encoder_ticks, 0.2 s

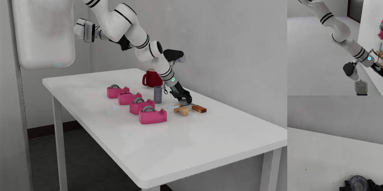R joints 59 119 43 25 40 -15 -148, 549 -54 19, 63 25 -73, 36 -93 0, 42. L joints -12 -82 -61 -78 26 -47 203, 391 95 250, 48 -86 -17, -8 15 -99, 3. Camera -184 -1149 440, 42 86 -29, 90 -44 0
2722,3398,2540,2331,2501,1880,369,42,1917,1114,1351,1166,2342,1508,4353,3

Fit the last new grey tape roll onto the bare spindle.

2721,3398,2541,2335,2490,1877,378,0,1917,1114,1351,1166,2342,1508,4353,0
